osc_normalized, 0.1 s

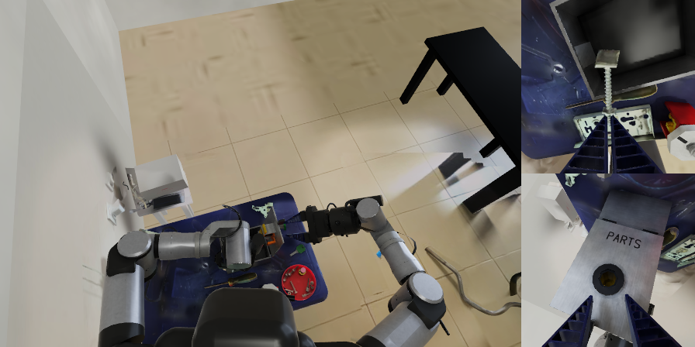R 411 -140 214, 6 83 -56, -91 -19 -37, 40. L 296 44 126, 1 11 -99, -3 -99 -11, 6. Camera 73 -40 1272, 46 0 -89, 1 -100 1

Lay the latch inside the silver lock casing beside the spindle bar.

[0.000, 0.000, 0.000, 0.000, 0.000, 0.000, 0.22, -0.045, 0.013, 0.007, -0.004, 0.000, -0.119, 1.00]
